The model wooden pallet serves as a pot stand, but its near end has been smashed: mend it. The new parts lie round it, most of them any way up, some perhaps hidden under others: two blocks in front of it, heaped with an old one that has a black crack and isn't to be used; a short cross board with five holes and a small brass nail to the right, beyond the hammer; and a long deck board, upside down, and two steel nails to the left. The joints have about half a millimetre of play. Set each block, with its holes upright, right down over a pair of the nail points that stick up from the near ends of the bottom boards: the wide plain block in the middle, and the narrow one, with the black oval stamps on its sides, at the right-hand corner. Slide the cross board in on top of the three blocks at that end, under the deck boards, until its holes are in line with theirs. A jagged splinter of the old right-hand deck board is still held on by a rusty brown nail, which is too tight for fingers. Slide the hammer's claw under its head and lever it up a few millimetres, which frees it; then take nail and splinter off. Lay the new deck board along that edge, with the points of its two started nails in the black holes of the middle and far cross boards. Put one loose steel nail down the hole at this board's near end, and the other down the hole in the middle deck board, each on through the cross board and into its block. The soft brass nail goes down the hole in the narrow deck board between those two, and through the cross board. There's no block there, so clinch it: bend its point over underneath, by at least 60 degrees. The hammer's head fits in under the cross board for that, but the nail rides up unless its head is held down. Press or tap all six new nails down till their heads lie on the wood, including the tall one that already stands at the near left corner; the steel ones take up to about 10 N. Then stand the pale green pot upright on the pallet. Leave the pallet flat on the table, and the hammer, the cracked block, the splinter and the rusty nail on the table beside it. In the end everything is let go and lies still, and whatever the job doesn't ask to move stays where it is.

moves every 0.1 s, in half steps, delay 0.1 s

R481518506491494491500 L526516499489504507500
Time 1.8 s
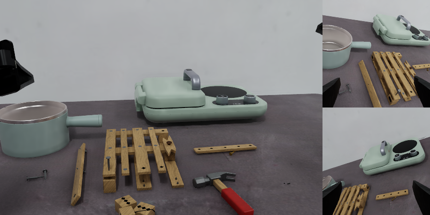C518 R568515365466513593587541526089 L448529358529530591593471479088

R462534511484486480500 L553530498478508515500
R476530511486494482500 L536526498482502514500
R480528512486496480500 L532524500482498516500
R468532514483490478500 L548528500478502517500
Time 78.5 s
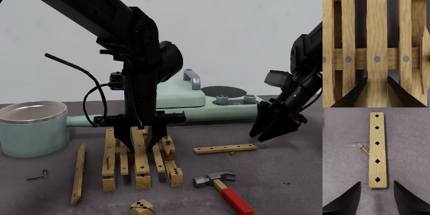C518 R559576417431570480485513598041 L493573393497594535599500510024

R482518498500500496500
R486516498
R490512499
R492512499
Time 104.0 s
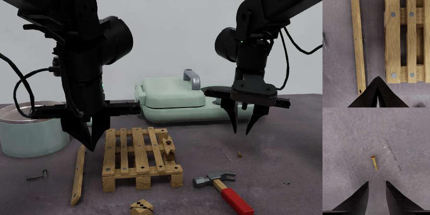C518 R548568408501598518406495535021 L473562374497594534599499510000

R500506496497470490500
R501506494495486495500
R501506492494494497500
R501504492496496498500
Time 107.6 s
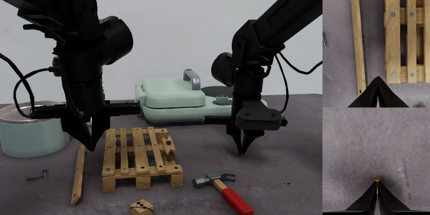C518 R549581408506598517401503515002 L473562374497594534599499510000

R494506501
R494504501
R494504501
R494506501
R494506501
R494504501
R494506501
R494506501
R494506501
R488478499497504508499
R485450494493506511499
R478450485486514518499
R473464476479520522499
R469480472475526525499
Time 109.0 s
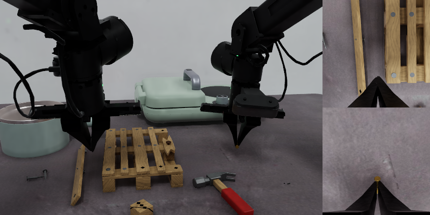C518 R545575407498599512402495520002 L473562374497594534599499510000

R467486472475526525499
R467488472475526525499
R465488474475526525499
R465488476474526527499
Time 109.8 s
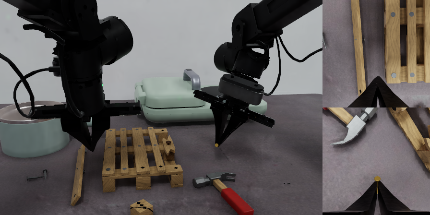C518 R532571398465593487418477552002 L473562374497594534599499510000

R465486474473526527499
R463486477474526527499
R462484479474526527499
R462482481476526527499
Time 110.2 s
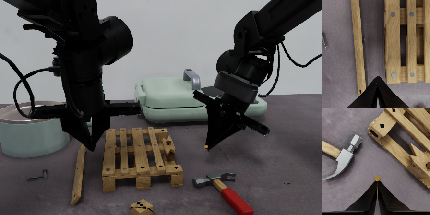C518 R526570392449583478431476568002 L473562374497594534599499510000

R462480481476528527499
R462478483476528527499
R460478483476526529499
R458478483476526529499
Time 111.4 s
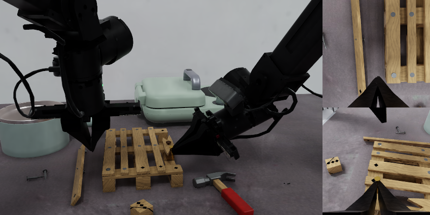C518 R508566380410540482477493597002 L473562374497594534599499510000

R476482495490514519499
R482478502494510513499
R488486503497508510499
R490496501497506508499
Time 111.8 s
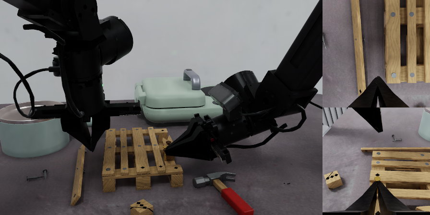C518 R505566378406531486485499599002 L473562374497594534599499510000

R490502503499506508499
R492504503499506508499
R493500505499506506499
R495494507
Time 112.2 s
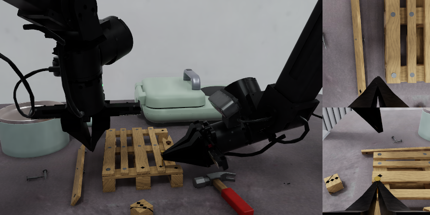C518 R503567377405527487487502599002 L473562374497594534599499510000

R497494508
R497494506
R497494506
R499494506
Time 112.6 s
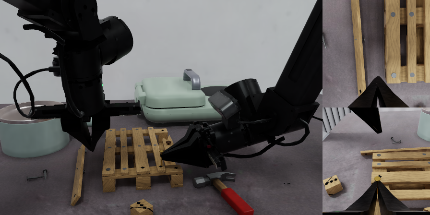C518 R503567377404527488488502599002 L473562374497594534599499510000

R499494506
R499496506
R500496504
R500496502
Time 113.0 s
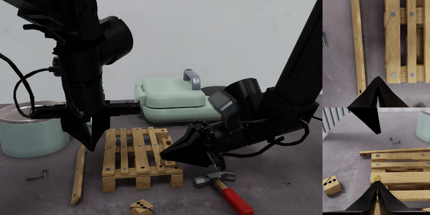C518 R503567377404527489489502599002 L473562374497594534599499510000

hold
hold
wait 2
R500506502
R500512502500500502499
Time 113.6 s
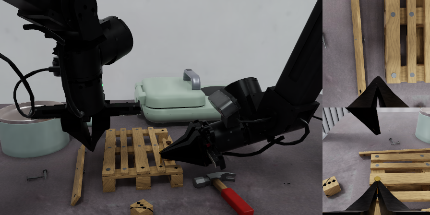C518 R503567377404526489489501599002 L473562374497594534599499510000

R500514500
R500514498
R500514498
R500514498
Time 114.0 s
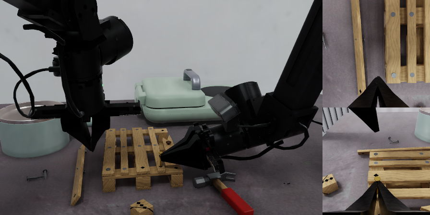C518 R503569378404525489489500599002 L473562374497594534599499510000

R500510498
R500506500
R500504500
R500504500
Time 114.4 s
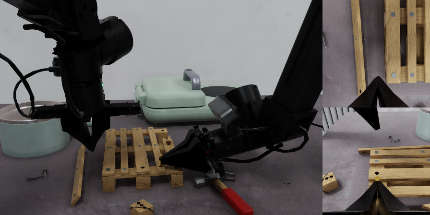C518 R503570378404525489489501599002 L473562374497594534599499510000

R500504500
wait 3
R500500500500500502514 L508500501504514497500
R500500500502500502513 L518502504511528491500
R500500498500500502509 L525500507514538488500
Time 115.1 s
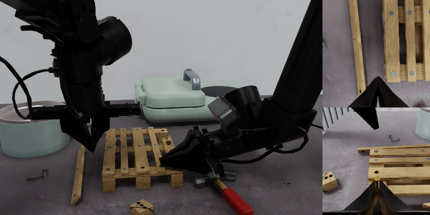C518 R503570378404525489489501599009 L473562374500594535600498505000

L529498512514540488500
R518486498498504498500 L529498512514540488500
R536472498499508496500 L529498510516540488500
R539480495495520491507 L529498508516540488500
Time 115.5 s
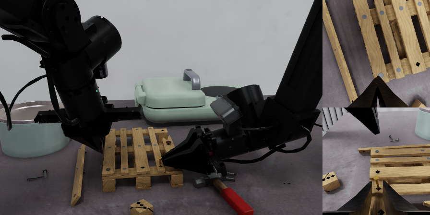C518 R505568378404526491491501600013 L477563374517590540598490481000

R532500486492528487507 L529496510516542488500
R524510487490534485509 L529496510516542486500
R521508491492536485506 L529496510516542486500
R521506493490538487508 L531496508516542486500
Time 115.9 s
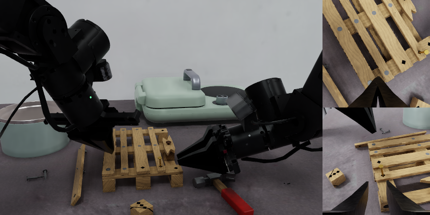C518 R511568375405532504506506600022 L481563375531586541591486460000

R521506493490538487506 L531496508516542486500
R521506493492538487508 L532498506516542486500
R523508491490538485506 L530498506516542486500
R526510489490538485507 L530496504516542486500
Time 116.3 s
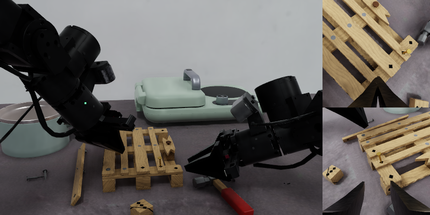C518 R515569372413543525532510594033 L486564376550578537574483435000

R526512489488538484500 L530496504516542486500
R528512489488540484500 L530496504516542486500
R528510489490540485500 L530496504516542486500
R530510490490540485500 L532494504516542486500
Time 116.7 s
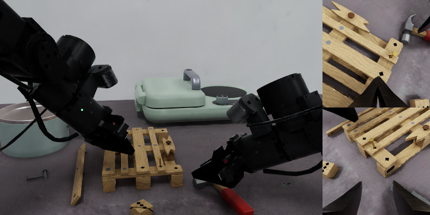C518 R519571369426553540554512584038 L491565376564572528555483418000

R530510490490540485500 L532492504516542484500
R530510490490540485500 L530492502516542484500
R529508492490540485500 L528492501516542484500
R527504491492540487500 L528494501516544484500
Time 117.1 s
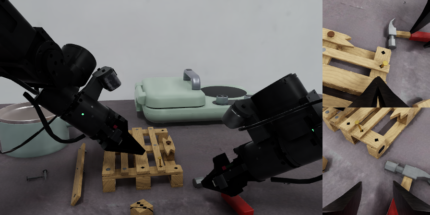C518 R524573366440563550570510570038 L495565377574565518535486407000

R529504492492542487500 L526496499514544486500
R527502491494538487500 L525496495512540485500
R525500493495534489500 L521496495510534487500
R521500495495528491500 L517498494507528489500
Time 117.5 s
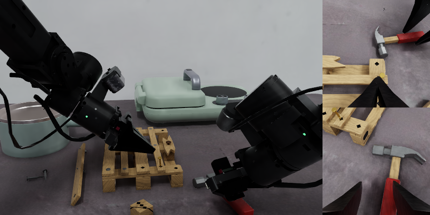C518 R529575362462572558586506550038 L500565378582557502507494400000

R512498501499518496500 L509496495505518493500
R510496501500516498500 L509496495503516492500
R510496497499518496500 L513496496503520490500
R513496496499522494500 L515498496505522489500
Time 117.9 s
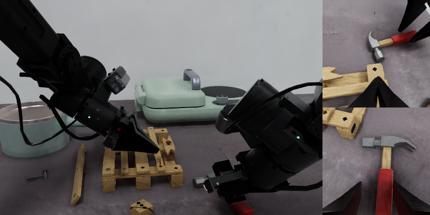C518 R531576361471575559591503541038 L501565378584555496497497400000

R514498498499522494500 L513498494503522490500
R510496501500514496500 L509496495501514492500
R503492504502508500500 L505498493499508494500
R500492504 L503498494
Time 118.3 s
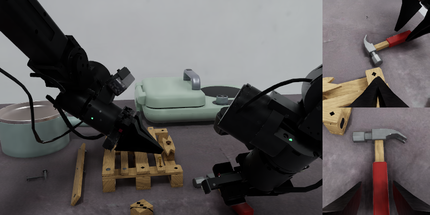C518 R533577360480578559595500531038 L503565378585552488485501401000

R500492504 L502496496
R499492506 L502496496
R499492506 L502496496
R500494504
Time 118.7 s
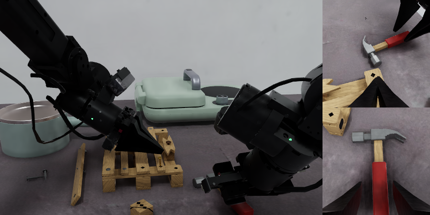C518 R533576360481578560595500530038 L503565377585551487484501401000

R500496502
hold
hold
hold
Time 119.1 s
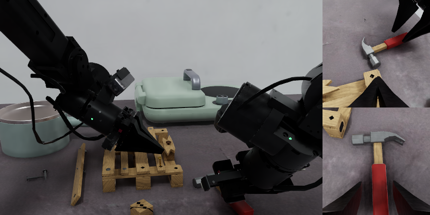C518 R533576360481577561596501530038 L503564377585550486484500401000

R498514514500498500500
R497528528500496500500
R493532525
R490524517500494500500
R493514509
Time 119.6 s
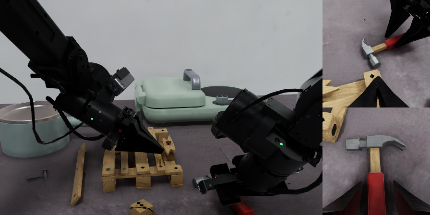C518 R533580365481577561595500530038 L503564377585550486484500401000

R496510503
R498506498
R500506496
R500506496498498500472
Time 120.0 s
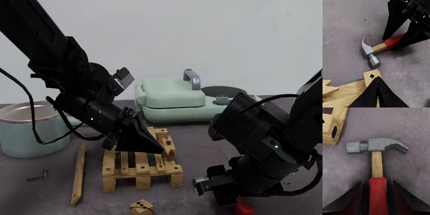C518 R532581366480576562595500530038 L503564377585550486484500401000

R500506496498498500472
R500504498498498500484
R500502498498498500491
R500502498498498500491
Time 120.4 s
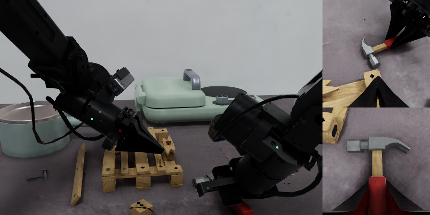C518 R532581366480577561595500531020 L503564377585550486484500401000

R500502498498500500491
R500472498498502502490 L500508500
R498442498496504503490 L500516500
R498444504 L500514500
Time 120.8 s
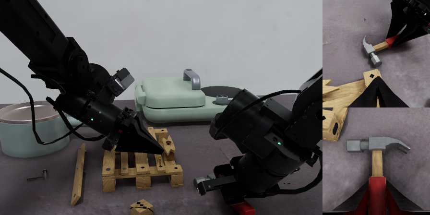C518 R533580365480578559595500532020 L503565377585550486484500401000

R491440505493514509490 L500516500
R490432503482522512490 L500520500
R489444505488518513490 L500518500
R492466501484520512490 L498512500
